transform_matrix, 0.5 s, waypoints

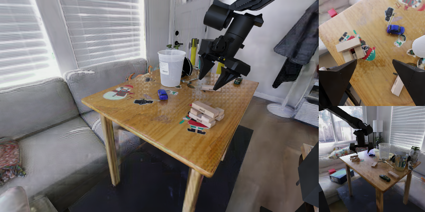R 427 49 84, 28 31 -91, 76 -64 2, 86. Camera 306 515 264, 48 -71 -52, -83 -56 0
matrix: 0.583 0.764 0.276 0.427 0.701 -0.645 0.305 0.049 0.411 0.015 -0.912 0.084; gripper: 0.086

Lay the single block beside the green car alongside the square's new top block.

matrix: 0.910 0.022 0.415 0.432 0.025 -1.000 -0.002 -0.199 0.415 0.013 -0.910 0.053
